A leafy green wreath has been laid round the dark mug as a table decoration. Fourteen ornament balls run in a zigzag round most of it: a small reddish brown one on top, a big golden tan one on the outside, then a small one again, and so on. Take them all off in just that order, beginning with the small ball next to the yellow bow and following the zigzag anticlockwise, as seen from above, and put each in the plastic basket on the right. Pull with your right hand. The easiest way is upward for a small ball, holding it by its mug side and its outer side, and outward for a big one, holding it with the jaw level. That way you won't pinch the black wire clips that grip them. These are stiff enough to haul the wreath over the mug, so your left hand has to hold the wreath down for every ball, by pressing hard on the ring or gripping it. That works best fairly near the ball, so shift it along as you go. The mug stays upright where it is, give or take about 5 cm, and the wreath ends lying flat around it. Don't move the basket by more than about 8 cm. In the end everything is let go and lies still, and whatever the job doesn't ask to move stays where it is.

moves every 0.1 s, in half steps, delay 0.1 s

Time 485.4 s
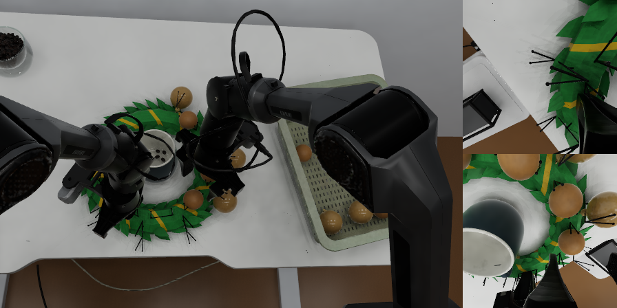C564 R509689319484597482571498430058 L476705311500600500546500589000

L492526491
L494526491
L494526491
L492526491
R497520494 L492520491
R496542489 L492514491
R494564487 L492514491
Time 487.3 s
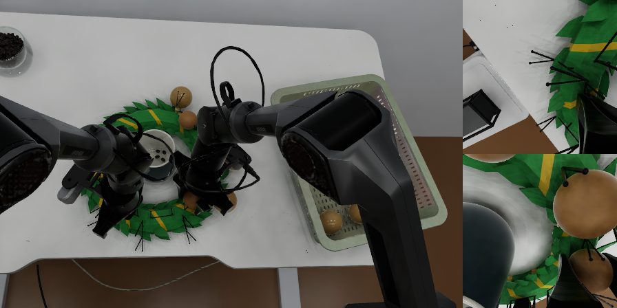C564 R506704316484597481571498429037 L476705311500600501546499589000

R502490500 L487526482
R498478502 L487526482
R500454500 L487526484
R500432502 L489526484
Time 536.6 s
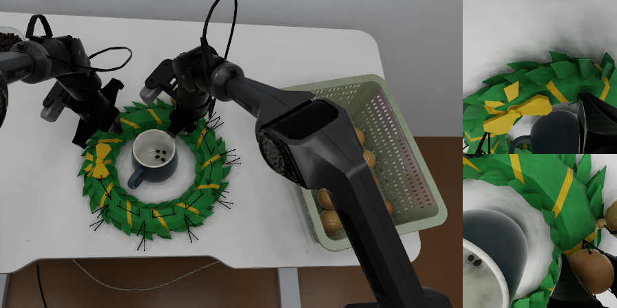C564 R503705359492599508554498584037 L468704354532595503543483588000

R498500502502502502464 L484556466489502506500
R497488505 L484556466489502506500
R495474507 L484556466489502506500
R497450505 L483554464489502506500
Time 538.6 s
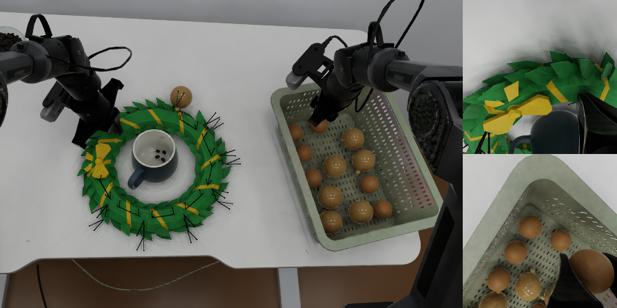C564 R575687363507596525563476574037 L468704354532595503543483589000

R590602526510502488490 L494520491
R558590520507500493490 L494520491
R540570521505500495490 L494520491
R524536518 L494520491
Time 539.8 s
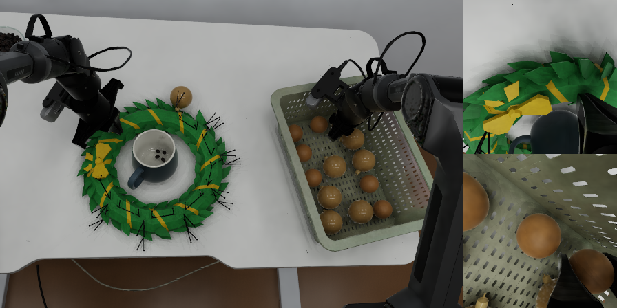C564 R590706368513594532561467572037 L468704354532595503543483589000

L494520491
L494520491
L494520491
L495520493
R502498498500500500514 L495520493
R502496498500500500513 L493520493
R489470494500500502511 L495520493
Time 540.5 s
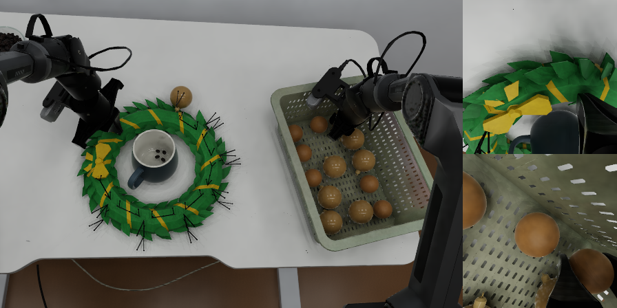C564 R590706368514594531561467572043 L468704354532595503543483589000

R477444488500502502500 L494520491
R454410480501506508500 L495520493
R433388476505510515500 L495520493
R394386476506520523507 L494520491
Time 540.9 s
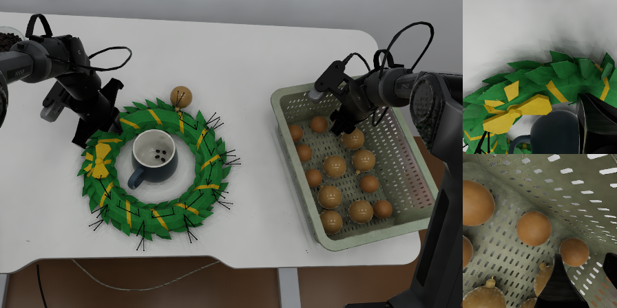C564 R588697367513594532564468570049 L468704354532595503543483589000

R370392479507528529507 L495520493
R347420485506540533510 L495520493
R333442489506546535507 L494520491
R327470497508552533509 L495520493
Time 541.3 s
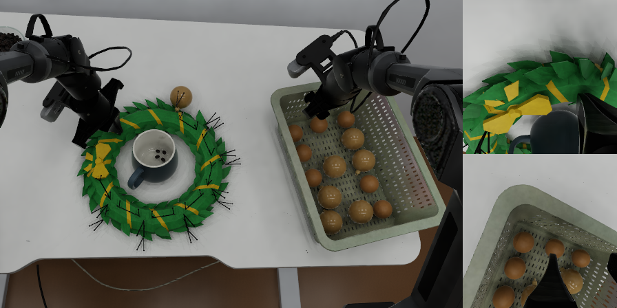C564 R567682365505594534578475557059 L468704354532595503543483589000

R322482506512556532506 L494520491
R323502510517558529505 L495520493
R326522507517558525500 L495520493
R332540504516556523500 L494520491
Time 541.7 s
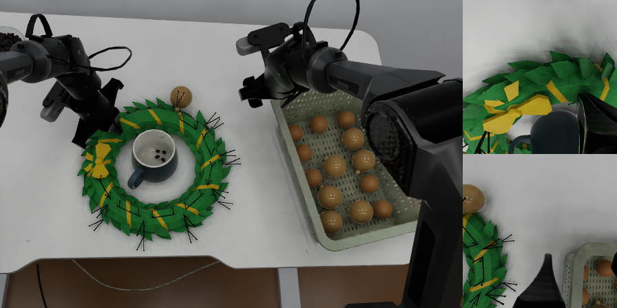C564 R539680367502592540595486528068 L468704354532595503543483589000

R336546505516552521500 L495520493
R348548505515542518500 L495520493
R358546503513534514500 L492520491
R388538500508522509500 L495520493
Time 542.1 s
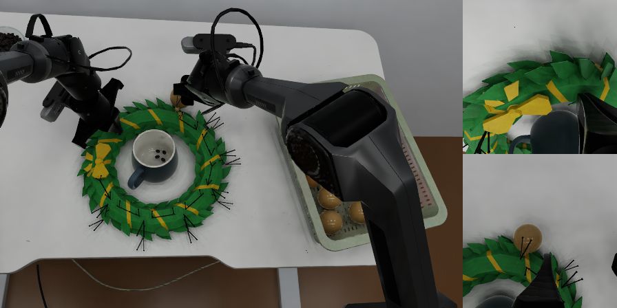C564 R512688368504588548600495501068 L468704354532595503543483589000

R411530500505514505500 L495520493
R449516499502506502500 L495520493
R477506498 L494520491
R493500495 L495520493
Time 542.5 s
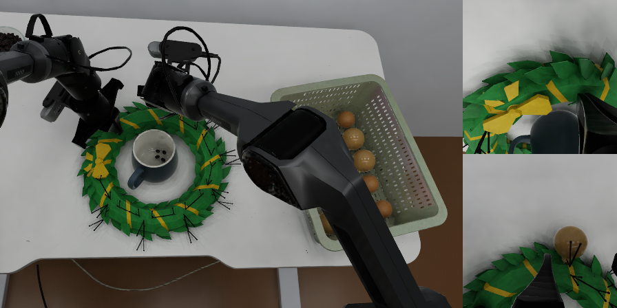C564 R498693369505586551600498493068 L468704354532595503543483589000

R497500494 L495520493
R495500495 L495520493
R495500495 L495520493
R495498495 L495520493
R495500497 L495520493
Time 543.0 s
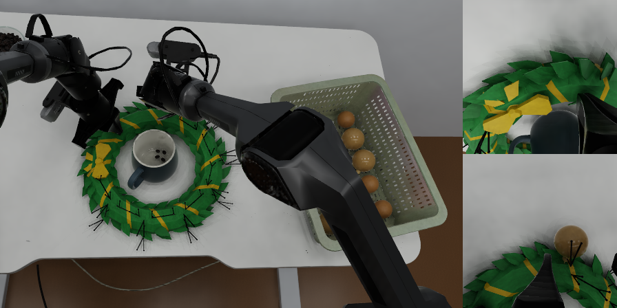C564 R498693369506586550600498493068 L468704354532595503543483589000

R498500498 L495520493
L495520493
L494520491
L494520491
L493520493
R506516513 L495520493
R513536526 L495520493
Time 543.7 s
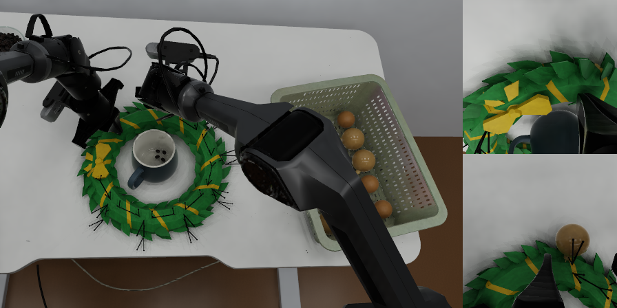C564 R498693369506586550600498493068 L468704354532595503543483589000

R515556540 L494520491
R517568548 L494520491
R514560542 L492526487
R510546533 L489532482494502503500
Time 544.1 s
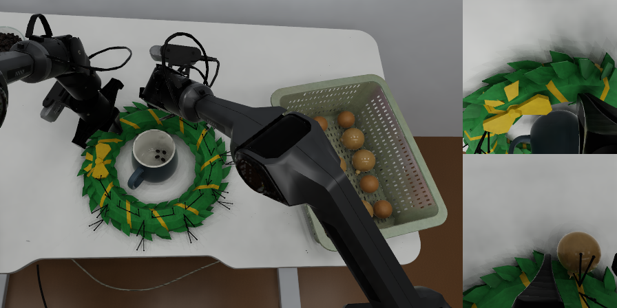C564 R499702373507586550600497492068 L468704354532595503543483589000

R506530523 L488538478495502505500
R503518518 L487544474493502505500
R502510512502498500490 L486550470491502506500
R503504508502500500490 L483556464489504506500
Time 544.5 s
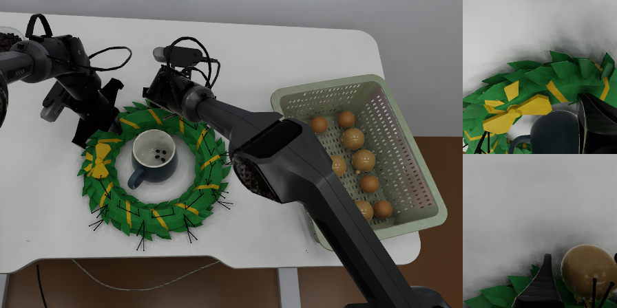C564 R499707377506586550600498492066 L468704354532595503543483589000

R505502505500500500460 L484556466489504506500
R505500505500500500460 L484554466489502506500
R505500505500500500460 L484554466489502506500
R503500506502500500460 L486554466489504506500
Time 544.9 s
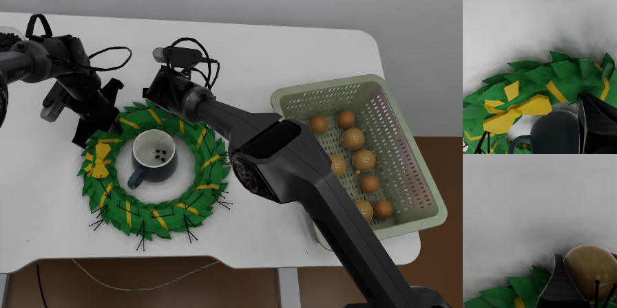C564 R499708377506586550600498492047 L468704354532595503543483589000

R503500506500498500460 L484554466489502506500
R504492513502498500490 L484554466489502506500
R508484521 L484554466489504506500
R515468536509498503490 L484554466489502506500
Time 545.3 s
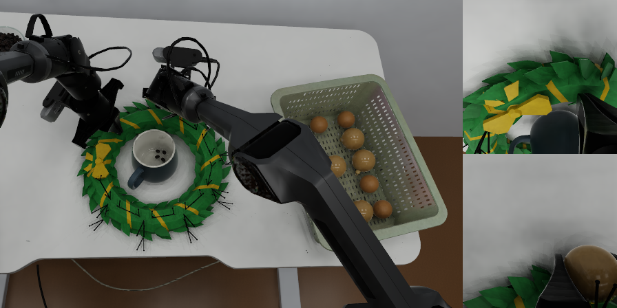C564 R499708377506587550600497492047 L468704354532595503543483589000

R518452554515498505490 L484554466489502506500
R528434564514498510490 L486554466489502506500
R537414572512498510490 L486554466489504506500
R563396558503500508490 L487544472493502505500
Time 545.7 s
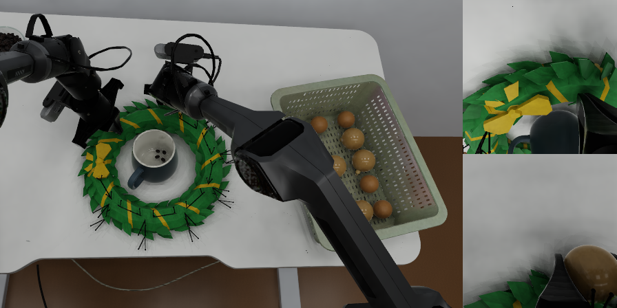C564 R501706381504586551600499494047 L468704354532595503543483589000

R572388526493502507490 L490534479495502505500
R596406481485502507490 L493526485496502503500
R621428448479502506490 L497516492498500502500
R642444432479504508490 L494518491
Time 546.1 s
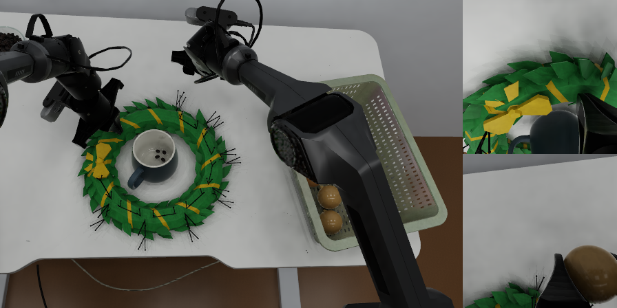C564 R515689385501588548600503492047 L468704354532595503543483589000

R653450434481506507490 L494520491
R655460433481506509490 L498504500
R652470432481506509490 L501488508
R650498428481506507490 L501456506
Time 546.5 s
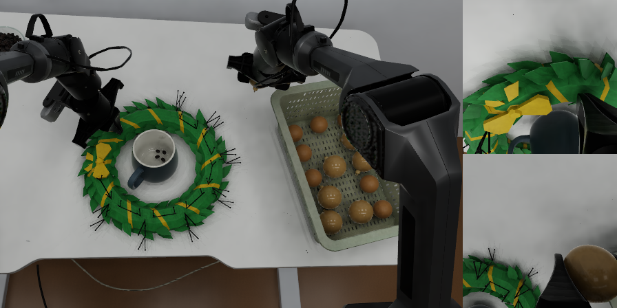C564 R541681373500593536599505487047 L468704354532595502542483589000

R648522429481506507490 L499424504
R632562431478506504490 L489384496506508501536
R619590436478506502490 L478356492512514500536
R588608448482504499490 L447366475523528502540
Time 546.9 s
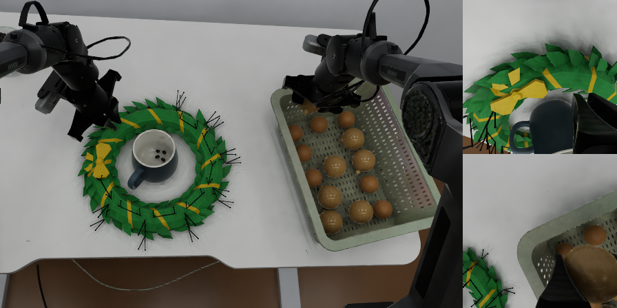C564 R565686362498597524598507481047 L467695354531595503544483588020

R567622453483502497490 L420388462531538505529
R542606462489500498490 L411420459534542508518
R525584471 L419440470536538508507
R513548483 L453458488525526504500
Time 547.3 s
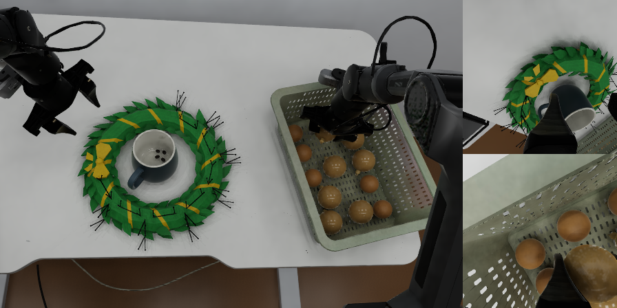C564 R576703355499599515598504479047 L454679347530595509560474576059

R504524491 L482472501514514501500
R501510494 L499480506508504499500
R501506492 L503482506
R501506492 L503482506
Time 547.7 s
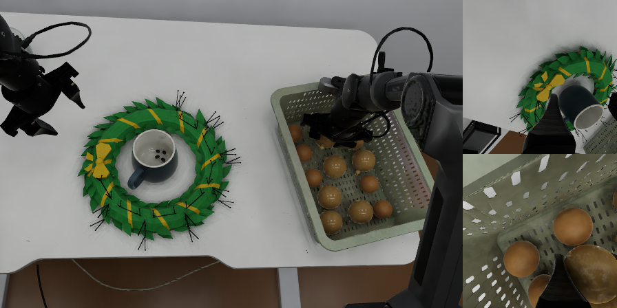C564 R577707355499599516598504480047 L450677345530595513566470569059

R500506490 L505482507
R501504492 L503484506
R499504494 L503490504
L500496502
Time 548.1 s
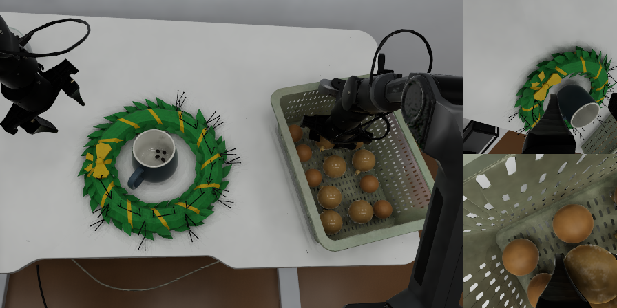C564 R577707354499599515598504480047 L450675346530594515566468568059

hold
hold
hold
R500498500500500500514
R500496500500500500512
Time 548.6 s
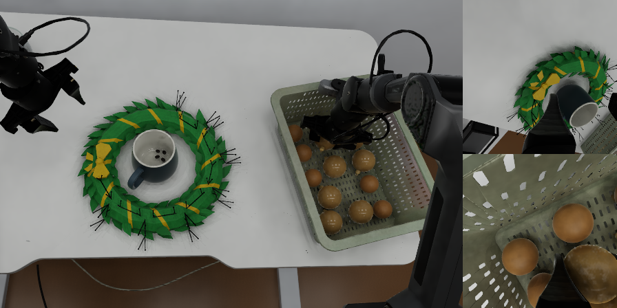C564 R577707354499599515598504480047 L450674346530594515566468568059

R500466498500500500511
R500434498
R500386498
R500352500
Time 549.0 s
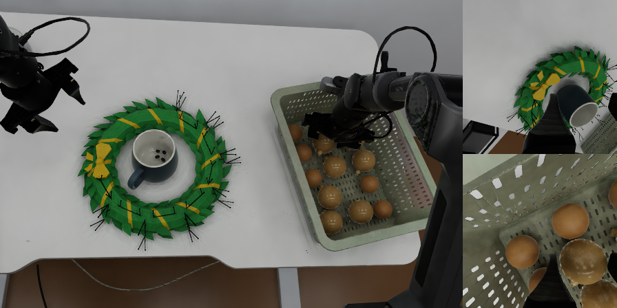C564 R577702354499599516598504480058 L450674346530594515566468568059

R502346487502500498514
R506354475506498497514
R507382448514494498514
R507406428520490496507
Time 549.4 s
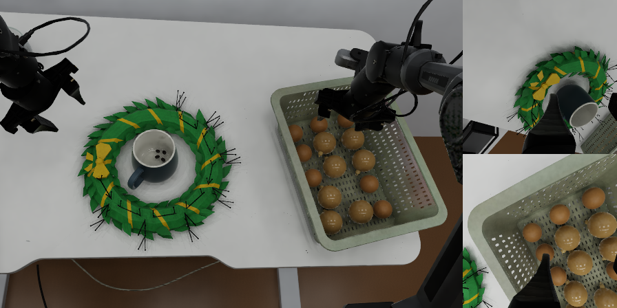C564 R576679352499598518598505480073 L450674346530594515566468568059

R507438424524488496500
R505456436526488497500
R505472469520492498500
R503480493512496500500
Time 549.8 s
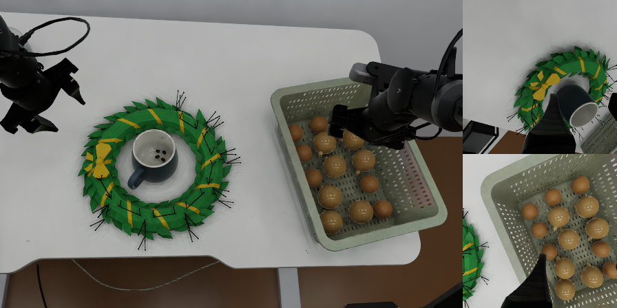C564 R577670339499596528599505486078 L450674346530594515566468568059

R501484508508498499500
R501486508
R501488506
R501490506
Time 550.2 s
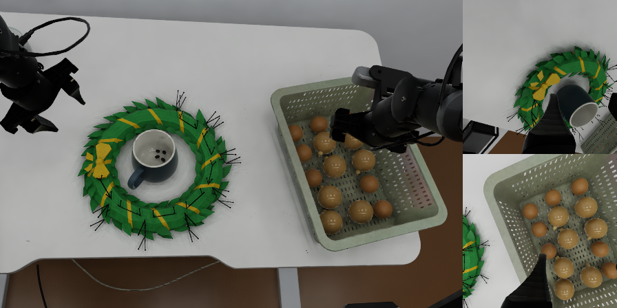C564 R578669338499595530599506487078 L450674346530594515566468568059

R501492504
R500494502
hold
hold
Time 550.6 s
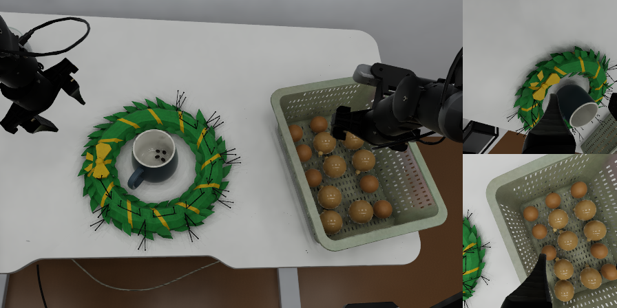C564 R578668339499595532599506487078 L450674346530594515566468568059

hold
hold
hold
hold
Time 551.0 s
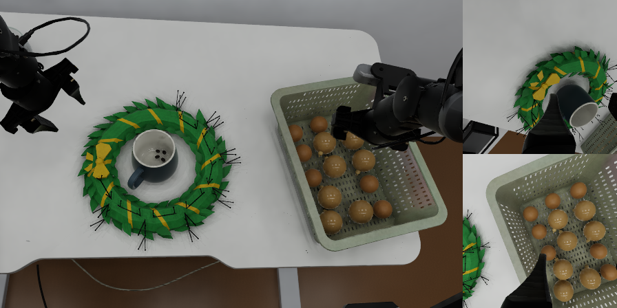C564 R578668339499595532599505488078 L450674346530594515566468568059

hold
hold
hold
hold
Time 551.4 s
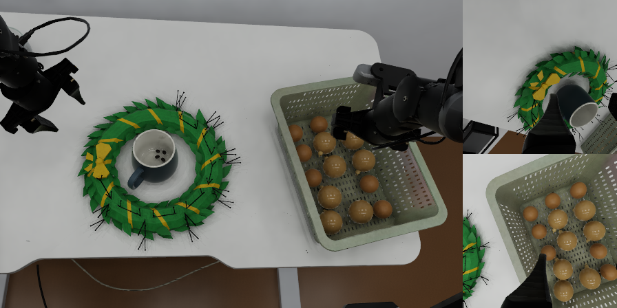C564 R578668339499595532599505488078 L450674346530594515566468568059

hold
hold
hold
hold
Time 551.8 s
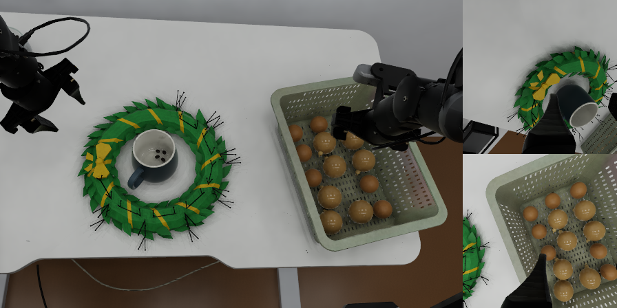C564 R578668339499595532599505488078 L450674346530594515566468568059

done
